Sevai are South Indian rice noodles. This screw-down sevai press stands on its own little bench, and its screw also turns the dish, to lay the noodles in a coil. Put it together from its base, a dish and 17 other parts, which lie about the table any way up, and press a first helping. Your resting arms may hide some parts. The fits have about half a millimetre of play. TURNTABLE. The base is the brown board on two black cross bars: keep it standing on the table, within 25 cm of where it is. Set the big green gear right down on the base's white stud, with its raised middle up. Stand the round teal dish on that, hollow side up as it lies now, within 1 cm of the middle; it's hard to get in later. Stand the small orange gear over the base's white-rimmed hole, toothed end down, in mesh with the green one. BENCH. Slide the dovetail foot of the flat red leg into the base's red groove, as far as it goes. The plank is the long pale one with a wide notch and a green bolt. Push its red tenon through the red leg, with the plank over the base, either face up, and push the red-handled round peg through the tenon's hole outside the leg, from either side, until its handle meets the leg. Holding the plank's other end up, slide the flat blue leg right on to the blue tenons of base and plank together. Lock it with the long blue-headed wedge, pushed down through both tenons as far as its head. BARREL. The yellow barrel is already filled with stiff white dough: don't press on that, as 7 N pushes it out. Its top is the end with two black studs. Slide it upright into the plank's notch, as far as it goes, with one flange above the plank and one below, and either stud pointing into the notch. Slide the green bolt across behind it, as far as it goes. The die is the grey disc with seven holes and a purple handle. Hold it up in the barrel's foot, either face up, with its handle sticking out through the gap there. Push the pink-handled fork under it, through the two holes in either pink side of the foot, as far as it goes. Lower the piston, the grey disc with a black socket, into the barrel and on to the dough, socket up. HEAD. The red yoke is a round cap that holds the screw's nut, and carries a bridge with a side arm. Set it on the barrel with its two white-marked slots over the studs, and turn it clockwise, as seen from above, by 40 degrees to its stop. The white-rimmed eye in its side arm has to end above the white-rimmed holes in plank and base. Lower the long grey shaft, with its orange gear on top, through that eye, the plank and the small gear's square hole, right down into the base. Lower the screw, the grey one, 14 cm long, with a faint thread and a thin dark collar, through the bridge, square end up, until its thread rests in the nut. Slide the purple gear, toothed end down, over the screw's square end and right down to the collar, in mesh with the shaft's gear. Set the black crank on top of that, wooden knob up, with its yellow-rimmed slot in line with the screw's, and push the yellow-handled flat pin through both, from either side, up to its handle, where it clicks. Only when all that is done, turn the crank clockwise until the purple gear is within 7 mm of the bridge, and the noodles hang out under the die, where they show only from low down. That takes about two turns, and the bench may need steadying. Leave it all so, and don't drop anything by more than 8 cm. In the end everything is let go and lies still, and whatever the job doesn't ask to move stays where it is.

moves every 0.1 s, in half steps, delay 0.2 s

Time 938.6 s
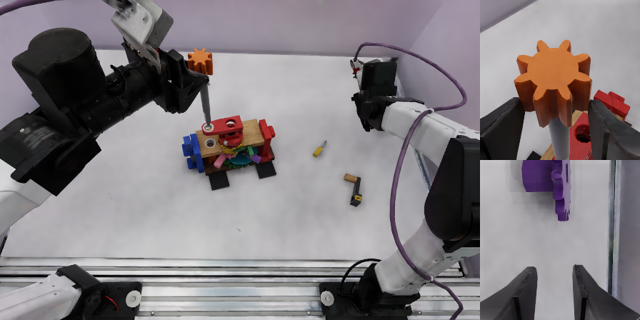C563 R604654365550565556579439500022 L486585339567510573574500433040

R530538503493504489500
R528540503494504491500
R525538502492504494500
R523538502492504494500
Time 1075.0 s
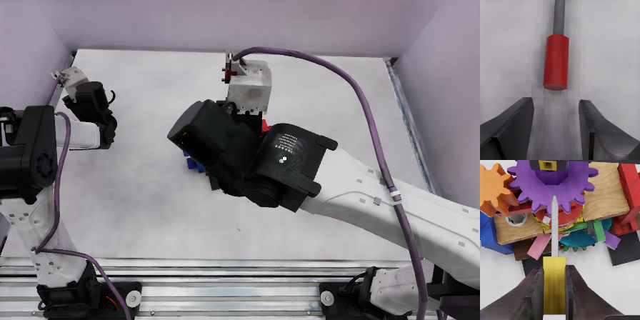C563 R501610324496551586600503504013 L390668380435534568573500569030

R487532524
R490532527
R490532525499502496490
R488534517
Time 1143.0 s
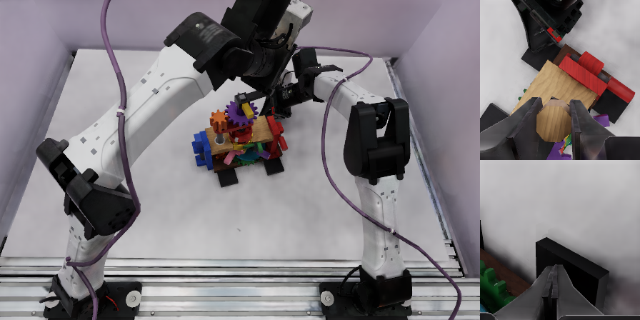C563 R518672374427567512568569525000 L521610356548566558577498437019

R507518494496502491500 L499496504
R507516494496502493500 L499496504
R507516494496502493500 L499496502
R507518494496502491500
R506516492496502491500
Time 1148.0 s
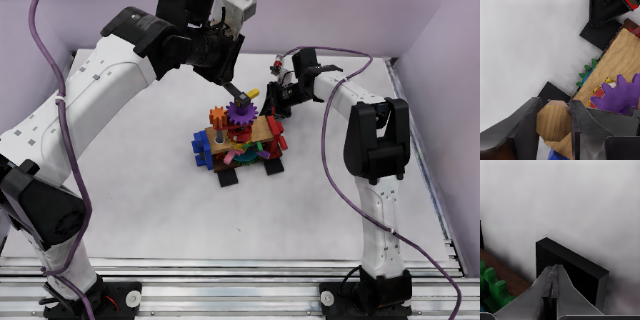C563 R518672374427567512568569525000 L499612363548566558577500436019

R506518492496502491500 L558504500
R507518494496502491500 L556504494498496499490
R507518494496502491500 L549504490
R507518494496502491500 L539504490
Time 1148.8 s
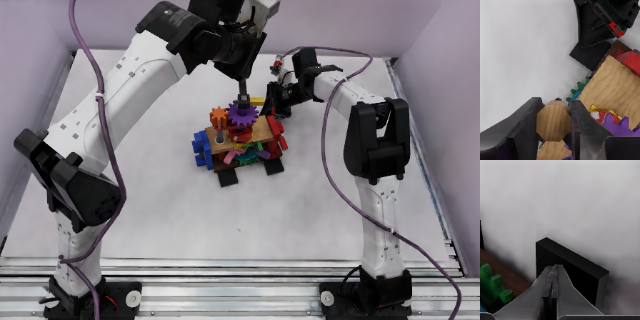C563 R518672374427567512568569525000 L508612366546567559578502438019

R506518492496502491500 L549502482501502494490
R507516494496502493500 L551500481500502492490
R507518494496502493500 L546500485498504492490
R507516494496502491500 L542502486498504492490
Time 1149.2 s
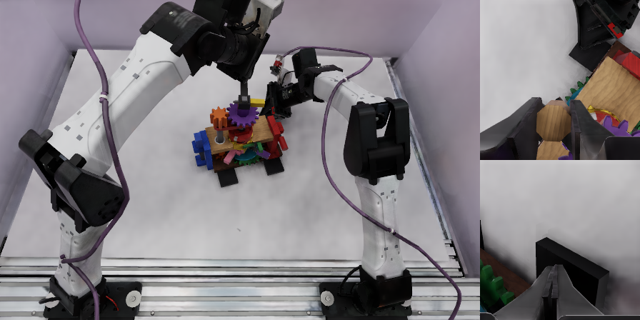C563 R518672374427567512568569525000 L509612365544567560579503439019

R506518492496502491500 L540502486498504492490
R507518494496502491500 L537502485498504492490
R507518494496502491500 L537502485498504492490
R507516494496502493500 L537502485498504492490
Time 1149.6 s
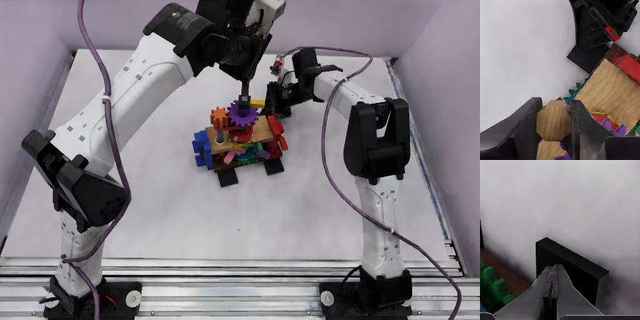C563 R518672374427567512568569525000 L510612365544567560579503439019

R507518494496502491500 L535502485498504492490
R507518494496502491500 L528502489496504493490
R506518492496502491500 L515502492497502495490
R507518494496502491500
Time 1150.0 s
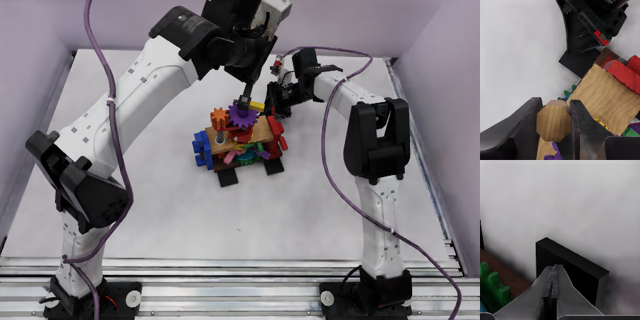C563 R518672374427567512568569525000 L513612364546566560578503438019

R507518494496502493500
R507518494496502493500
R507518494496502491500
R506518492496502491500
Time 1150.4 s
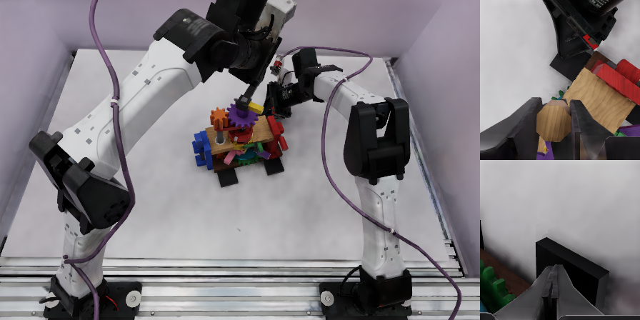C563 R518672374427567512568569525000 L515612363547565560578501438019

R506518492496502491500 L496502501
R507518494496502493500 L496502501
R507518494496502493500 L494502501
R506518492496502491500 L494500501
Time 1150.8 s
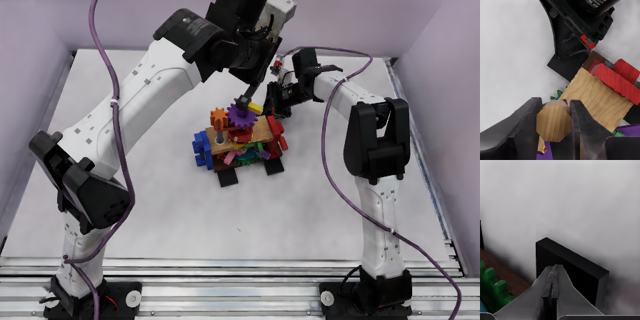C563 R518672374427567512568569525000 L515612363548565559578500437019

R507518494496502491500 L496502501
R507518494496502491500
R507516494496502493500
R507516494496502493500 L510500489
R506518492496502491500 L524498480
R507518494496502491500 L531498468502498500490
R507518494496502493500 L539498457
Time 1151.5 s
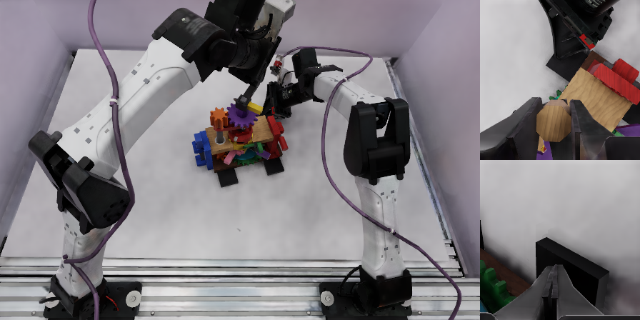C563 R518672374427567512568569525000 L515612363548565559578499437019

R507518494496502493500 L537500448
R506518492496502491500 L525498444
R506518492496502491500 L510498442
R507518494496502491500 L504498439500498502490
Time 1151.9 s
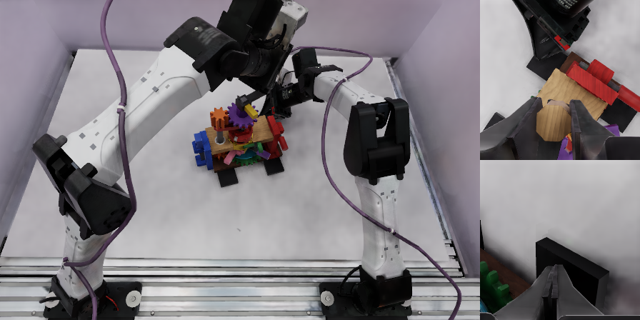C563 R518672374427567512568569525000 L521612358550564558577499436019

R507516494496502493500 L496500435
R507516494496502493500 L488502433
R506518492496502491500 L478502435
R507516494496502491500 L470504435
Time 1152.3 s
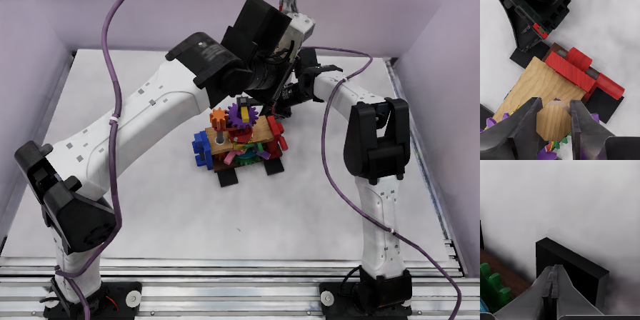C563 R518672374427567512568569525000 L523612351551563559577498436019

R507518494496502491500 L462506439499498506490
R507518494496502491500 L455508443498498509490
R507516494496502493500 L446508449498500509490
R507516494496502493500 L439508453499500511490
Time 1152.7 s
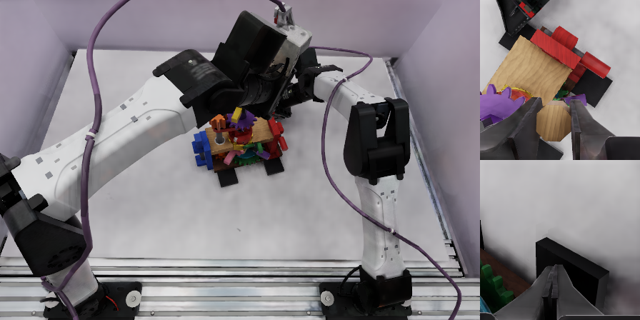C563 R518672374427567512568569525000 L521612343552562558576497435019

R506518492496502491500 L433510461499500511490
R507518494496502491500 L428510466499500511490
R507518494496502493500 L424510477499500511490
R507516494496502493500 L424510484499502511490
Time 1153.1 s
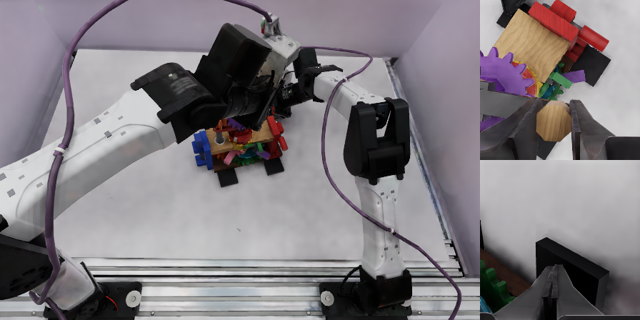C563 R518672374427567512568569525000 L516612337553562558576497435019

R507518494496502491500 L422510492499502513490
R506518492496502491500 L420512501501502514490
R507518494496502491500 L420512511502500516490
R507518494496502493500 L420514520502500516490
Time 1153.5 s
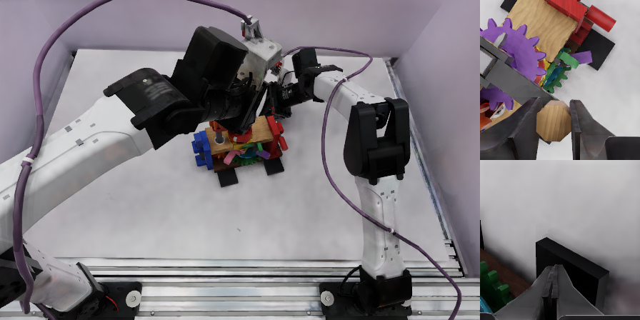C563 R518672374427567512568569525000 L509612335554562556575494434019

R506518492496502493500 L423514529504498517490
R506518492496502491500 L421514538505496519490
R507518494496502491500 L420514551507492519490
R507518494496502491500 L421516563507490519490
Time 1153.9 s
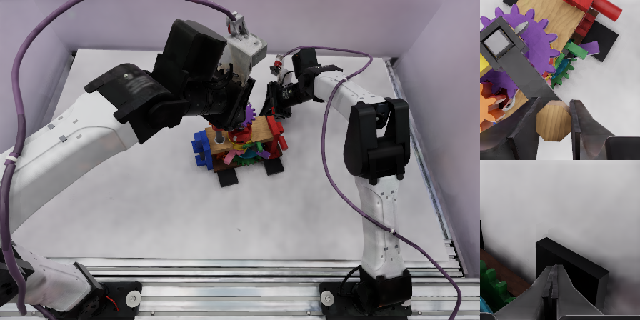C563 R518672374427567512568569525000 L505612336558563552572491431019

R507516494496502493500 L428514574509488518490
R507518494496502493500 L438514583509486518490
R507518494496502491500 L458512589511488518490
R507518494496502491500 L476510588510492514490
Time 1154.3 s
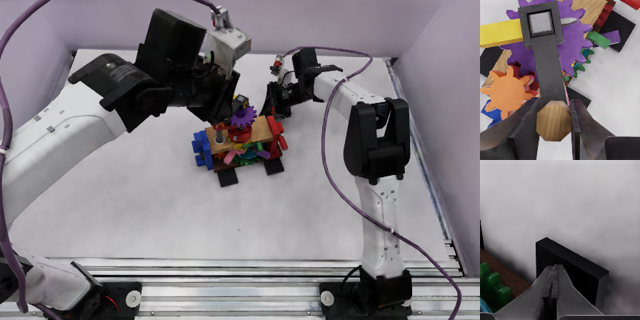C563 R518672374427567512568569525000 L497613340556565551573491432019

R507516494496502493500 L495508581511494512490
R507516494496502493500 L508508572509498510490
R506516492496502491500 L517506562508498508490
R506518492496502491500 L524506554506500509490
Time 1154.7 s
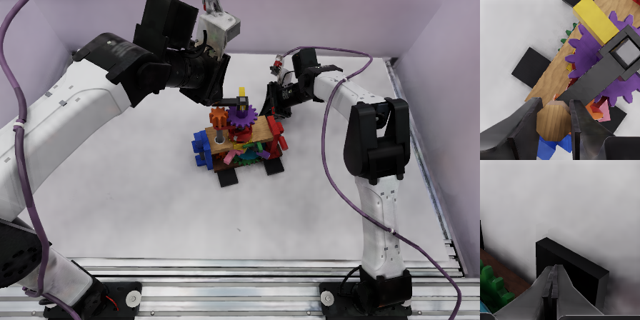C563 R518672374427567512568569525000 L493614352550566556577494437019

R507518494496502493500 L529504544504500509490
R507518494496502491500 L534504539504500507490
R507518494496502491500 L536504528504500507490
R507516494496502493500 L537502518504500507490
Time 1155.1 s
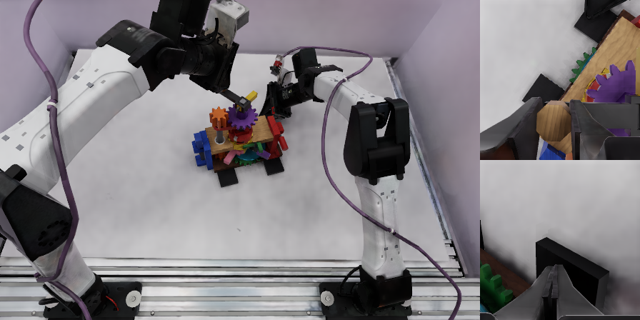C563 R518672374427567512568569525000 L497615361550565557578496437019

R507516494496502493500 L529502509502498508490
R507518494496502491500 L526502504502498508490
R507518494496502491500 L523502501502498508490
R506518492496502491500 L520500499502498508490
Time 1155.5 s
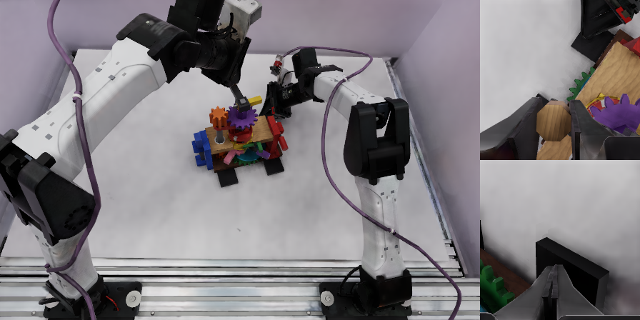C563 R518672374427567512568569525000 L502615365550565557577497436019

R507516494496502493500 L520500499501500506490
R507516494496502491500 L520500497
R507518494496502491500 L520498497
R507518494496502493500 L516498496
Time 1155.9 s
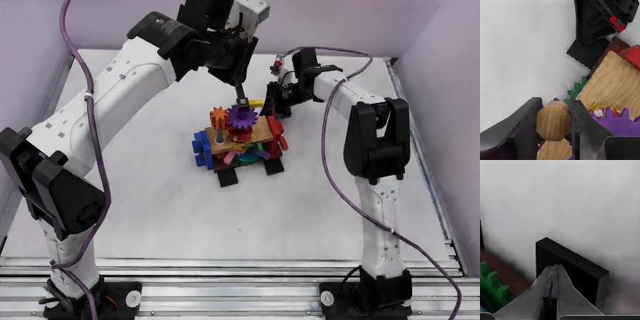C563 R518672374427567512568569525000 L506615366550565557577497436019

R507516494496502493500 L512498497
R507516494496502493500 L507498496
R507518494496502491500 L505498495
R506518492496502491500 L505498495
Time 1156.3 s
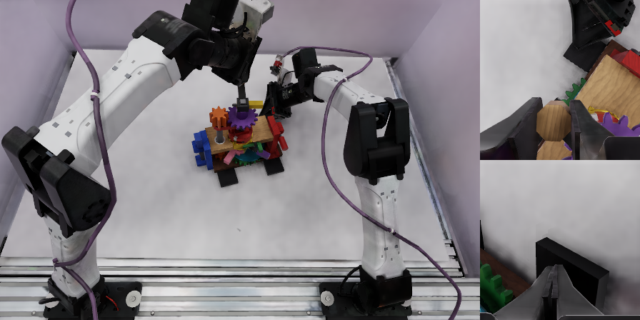C563 R518672374427567512568569525000 L507615366550565557577497436019

R506518492496502491500 L505498495
R507518494496502493500 L505498495
R507518494496502491500 L503498497
R507516494496502491500
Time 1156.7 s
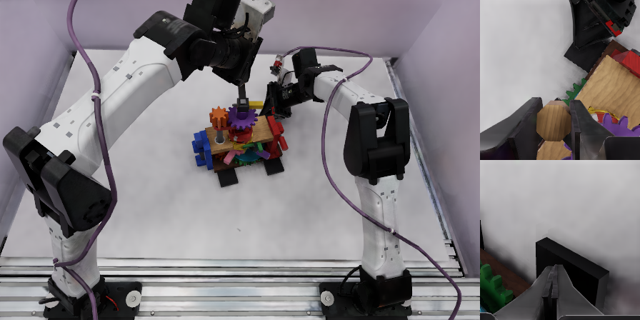C563 R518672374427567512568569525000 L507615366549566558577498436019

R507516494496502493500
R507518494496502493500
R507518494496502491500
R507518494496502491500
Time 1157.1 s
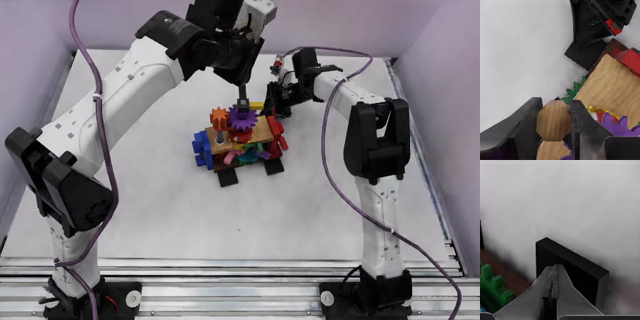C563 R518672374427567512568569525000 L508615365548566558577499437019

R507516494496502493500
R507516494496502493500
R506518492496502491500 L510502500
R507518494496502491500 L520502497500498498490
R507518494496502491500 L533502494
R507518494496502493500 L538502488
R507516494496502493500 L537502485
R507518494496502491500 L531502484
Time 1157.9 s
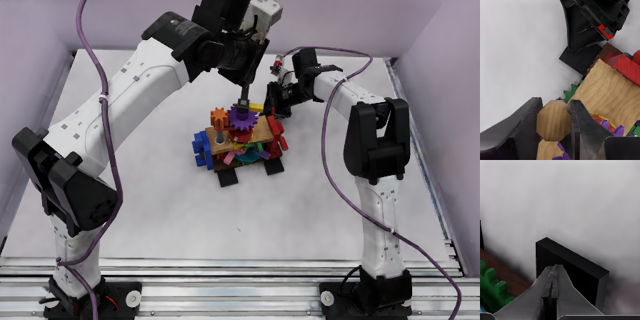C563 R518672374427567512568569525000 L511615365549566558577500436019

R507518494496502491500 L523502486
R506516492496502493500 L516500488
R507516494496502493500 L511502487
R507518494496502491500 L509502485
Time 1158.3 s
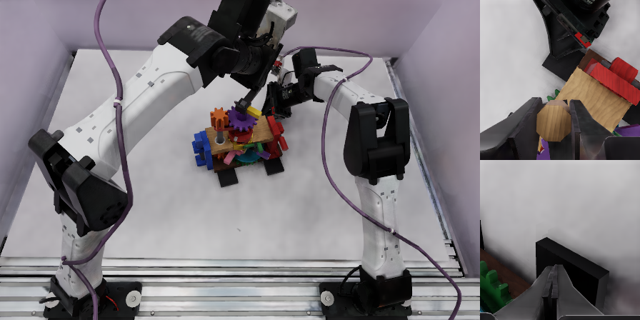C563 R518672374427567512568569525000 L517615362549566558576500435019

R506518492496502491500 L511502485500498498490
R506518492496502491500 L512502483
R507518494496502493500 L509502485
R507516494496502493500 L507502486
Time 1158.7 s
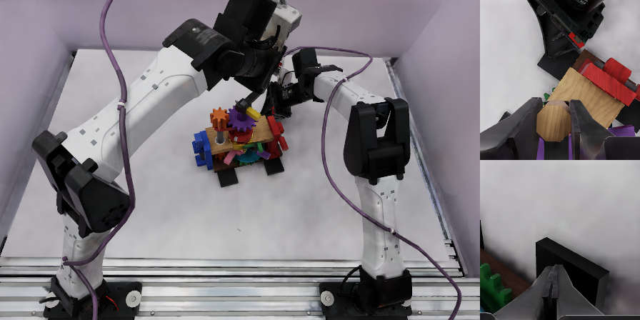C563 R518672374427567512568569525000 L518615361548566558577500436019

R507518494496502491500 L507502486
R507518494496502491500 L507502486
R507516494496502493500 L507502486
R507518494496502493500 L507502486
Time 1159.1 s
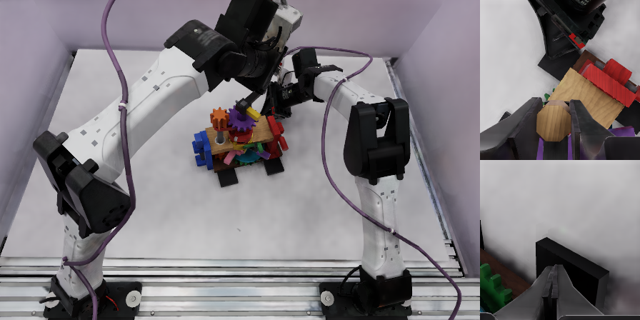C563 R518672374427567512568569525000 L518615361547566559578501437019

R507518494496502491500 L505502486
R506518492496502491500 L505502486
R506518492496502491500 L505502488
R507518494496502491500 L505502488
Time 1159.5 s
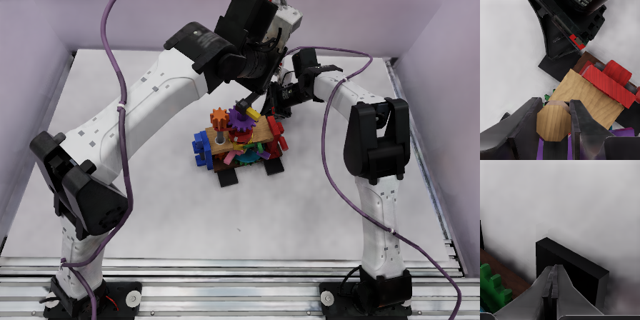C563 R518672374427567512568569525000 L518615361547565560578501437019

R507518494496502493500 L506502490
R507518494496502493500 L504502491
R507518494496502491500 L504502491
R507518494496502491500 L504502491
R507516494496502493500 L504502491
R507518494496502493500 L504502491
R507518494496502491500 L502502493
R506518492496502491500 L502502493
R507518494496502493500 L502502493
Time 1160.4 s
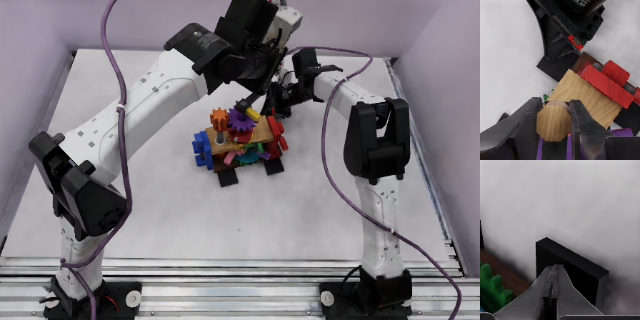C563 R518672374427567512568569525000 L519615361547565560578501438019

R507518494496502491500 L502502493
R507518494496502491500 L502502493
R507516494496502493500 L502502493
R507516494496502493500 L502502493
R507518494496502491500 L502502493
R507518494496502491500 L502502493
R507518494496502491500 L502502493
R507518494496502491500 L501502496
R507516494496502493500 L501502496
R507516494496502493500 L501502496
R507518494496502491500 L501502496
R506516492496502491500 L501502498
R507518494496502493500
R507518494496502493500
R507516494496502491500
R506518492496502491500
R507518494496502491500 L500502500498500500519
R507518494496502493500 L500500500500500500519
R506518492496502493500 L500502500500500500518
R507518494496502491500 L489502515505496505500
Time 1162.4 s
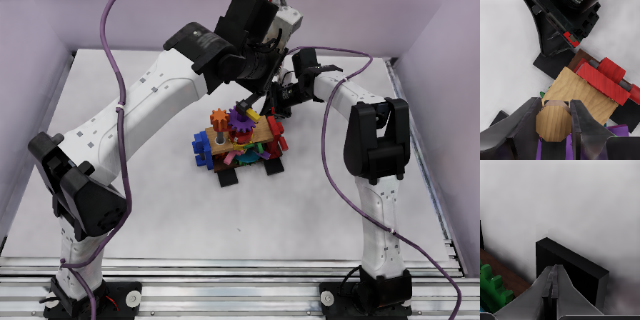C563 R518672374427567512568569525000 L519615359549565558577498436027

R507518494496502491500 L475494506506494509500
R507518494496502493500 L464486495506494509500
R508502490492500494500 L457460494514490505500
R509486487491500496500 L450434498521486501500
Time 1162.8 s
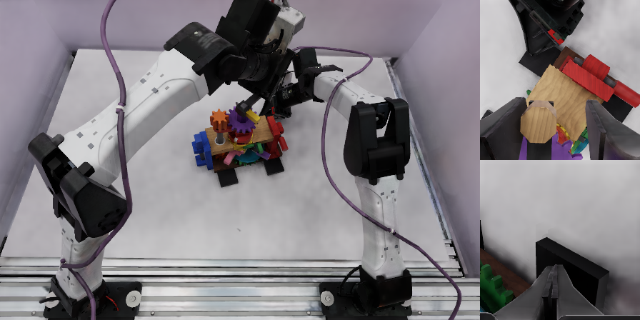C563 R518672374427567512568569525000 L520615358551565556576496436038

R507464496490500500500 L450416481532480496500
R504440507496500507500 L450400473545472491500
R514432521496506516500 L450404465558464486500
R526424529496512524500 L446402480571452478500
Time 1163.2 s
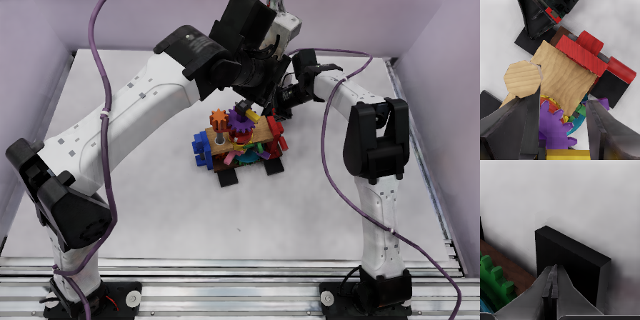C563 R519672372428569508569569522000 L518614349551567554576495435038

R531422534495516530500 L439426496572444474500
R537420540496518534500 L440448507569440471500
R531420542500518533500 L444456522561442471500
R524418539502516534500 L443466527556442468500
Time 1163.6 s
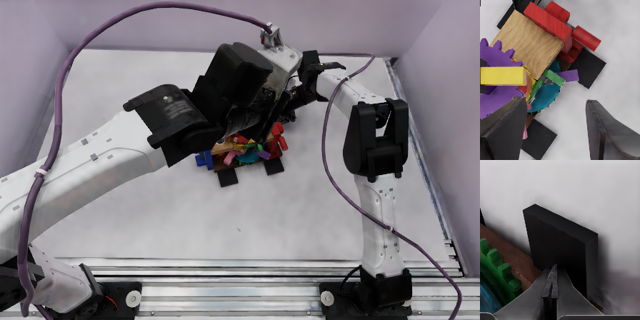C563 R522672370427568503568572511000 L516611331553555565578500437038

R520418538502516534500 L439470527553442464500
R521420536500516535500 L432482517551444463500
R514426534503512530500 L437464530544448469500
R518432531505512528500 L441464535538452472500
